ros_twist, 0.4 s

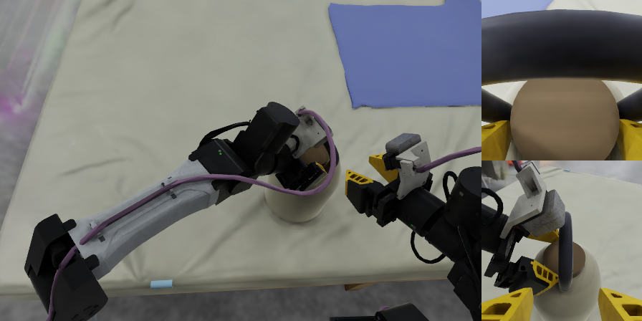R 245 -206 341, 80 46 -38, 50 -87 0, 47. L 328 -137 247, 39 -70 -59, -87 -49 0, 74. Camera 5 13 822, 47 -3 -88, -2 -100 2

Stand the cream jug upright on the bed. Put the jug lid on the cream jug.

right_twist: {linear: {x: 0.000, y: 0.000, z: 0.000}, angular: {x: 0.00, y: 0.00, z: 0.00}}
right_gripper: {position: 0.048}
left_twist: {linear: {x: -0.039, y: 0.075, z: 0.009}, angular: {x: 0.01, y: 0.01, z: 0.00}}
left_gripper: {position: 0.079}
